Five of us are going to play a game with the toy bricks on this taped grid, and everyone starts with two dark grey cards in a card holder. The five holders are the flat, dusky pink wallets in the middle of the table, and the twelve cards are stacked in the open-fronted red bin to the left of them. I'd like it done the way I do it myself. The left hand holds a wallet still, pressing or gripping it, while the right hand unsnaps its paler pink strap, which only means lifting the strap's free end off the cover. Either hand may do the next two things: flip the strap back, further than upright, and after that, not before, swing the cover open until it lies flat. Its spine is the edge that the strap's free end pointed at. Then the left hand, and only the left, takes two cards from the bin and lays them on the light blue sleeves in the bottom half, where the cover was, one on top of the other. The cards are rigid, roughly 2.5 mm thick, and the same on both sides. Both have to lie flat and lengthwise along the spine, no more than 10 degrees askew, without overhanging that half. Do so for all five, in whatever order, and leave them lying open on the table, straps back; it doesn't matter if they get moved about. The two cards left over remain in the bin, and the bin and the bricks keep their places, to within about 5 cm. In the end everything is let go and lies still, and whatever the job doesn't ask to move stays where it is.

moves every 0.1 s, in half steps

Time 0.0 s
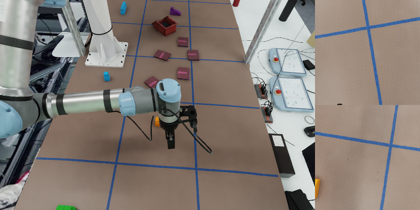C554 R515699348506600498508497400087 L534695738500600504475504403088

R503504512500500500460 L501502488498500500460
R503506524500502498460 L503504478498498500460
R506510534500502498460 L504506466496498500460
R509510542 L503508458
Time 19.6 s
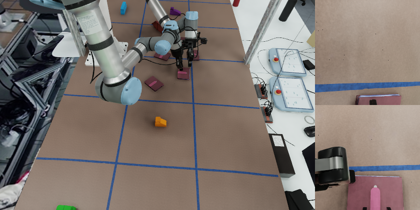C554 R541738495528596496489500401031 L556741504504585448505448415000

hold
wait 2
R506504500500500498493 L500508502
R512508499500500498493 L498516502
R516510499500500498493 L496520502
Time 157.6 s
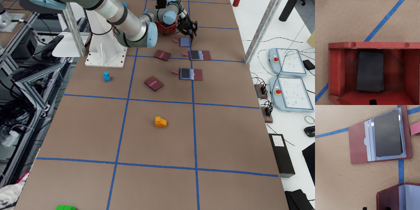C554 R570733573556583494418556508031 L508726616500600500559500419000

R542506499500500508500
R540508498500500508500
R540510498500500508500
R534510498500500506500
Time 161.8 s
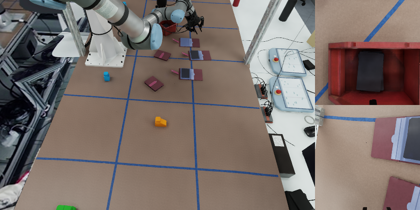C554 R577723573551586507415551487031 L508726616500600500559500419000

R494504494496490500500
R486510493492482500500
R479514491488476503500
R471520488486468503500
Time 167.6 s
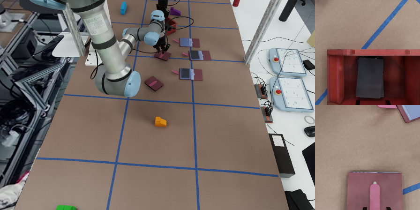C554 R508738534509598519590500457031 L511727618500600500558500419040

L525524521500502500527
L523530519500502500525
L519530517500500500521
L515534513500500500509
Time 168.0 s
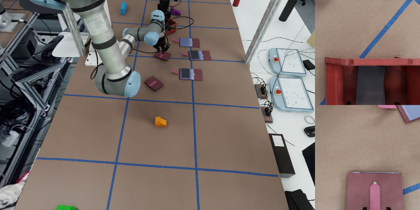C554 R508738534509598519590500457031 L514730620500600500558500418065

L511536509
L508536508
L506536506
L504534504
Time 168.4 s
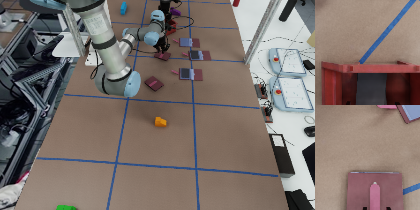C554 R508738534509598519590500457031 L515735622500600500558500418066

L502532502
L502530500
L502524500
L502522500
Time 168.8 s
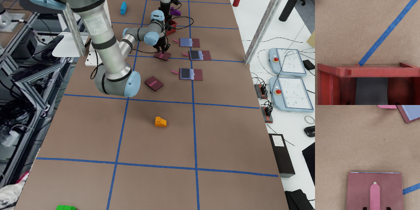C554 R508738534509598519590500457031 L515738622500600500558500418066

L500520500
L500518500
L500518500
L500518500
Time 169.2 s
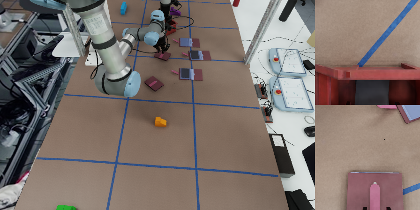C554 R508738534509598519590500457031 L515741622500600500558500418066

L500516498
L500516498
L500512498
L500512498
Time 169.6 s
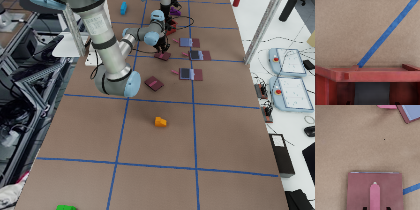C554 R508738534509598519590500457031 L515742622500600500558500418066

L500510500
L500510500
L500510500
L500508500
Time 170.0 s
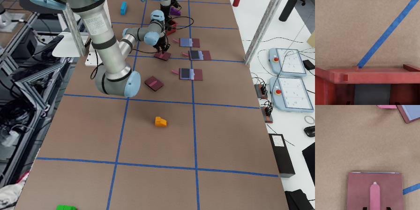C554 R508738534509598519590500457031 L515743622500600500558500418066

L500508498
L500508498
L498510498
L498510500
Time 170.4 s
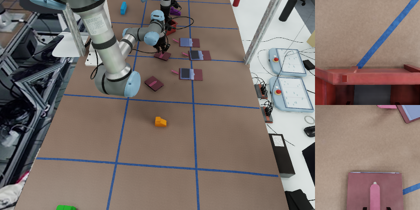C554 R508738534509598519590500457031 L516744622500600500558500418066

L500510500
L500510500
L500508500
L500506498
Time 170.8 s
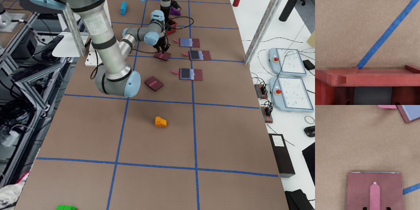C554 R508738534509598519590500457031 L515745622500600500558500418066

L500504498
hold
hold
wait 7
L500500500500500500460
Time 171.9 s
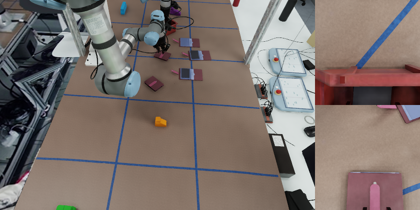C554 R508738534509598519590500457031 L515746622500600500558500418066

L500500500500500500460
L500500500500500500460
hold
L500500500500500500460
